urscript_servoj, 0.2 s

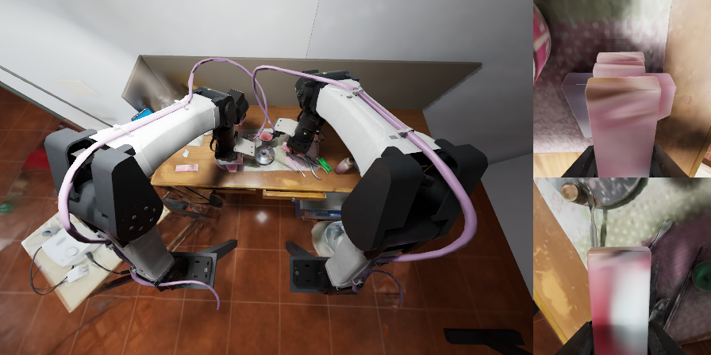R joints 11 120 100 -69 -6 -56, 397 -135 111, 0 11 -99, 92 -39 -4, 27. L joints -21 124 99 -68 -7 67, 380 104 75, -2 15 -99, -100 -2 1, 28. Camera 136 -45 579, 31 1 -95, 3 -100 0
servoj([0.1862, 2.0925, 1.7517, -1.2093, -0.1103, -0.9773]) # right
rq_move(177) # right
servoj([-0.3707, 2.1687, 1.7201, -1.1909, -0.1271, 1.1716]) # left
rq_move(177) # left

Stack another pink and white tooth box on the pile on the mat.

servoj([0.1811, 2.0325, 1.7576, -1.2301, -0.1128, -0.9734]) # right
rq_move(189) # right
servoj([-0.3710, 2.1780, 1.6905, -1.1503, -0.1278, 1.1714]) # left
rq_move(192) # left
